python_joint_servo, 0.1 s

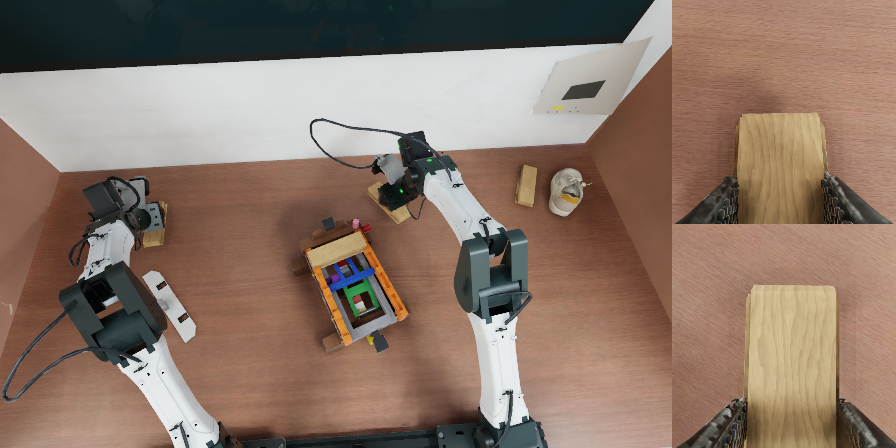R joints 9 143 125 -49 -12 -19, 565 -127 68, 35 25 -90, 52 -85 -3, 38. L joints 27 145 115 -22 14 16, 574 497 51, 65 5 -76, 9 -100 1, 38. Camera 57 43 865, 48 -3 -88, -7 -100 -1
right.servo_j([0.161, 2.490, 2.176, -0.854, -0.201, -0.338])
right.gripper.move(0.038)
left.servo_j([0.463, 2.529, 2.000, -0.386, 0.244, 0.286])
left.gripper.move(0.038)

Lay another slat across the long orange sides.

right.servo_j([0.182, 2.375, 2.189, -0.885, -0.179, -0.296])
right.gripper.move(0.000)
left.servo_j([0.467, 2.372, 1.860, -0.347, 0.304, 0.342])
left.gripper.move(0.000)
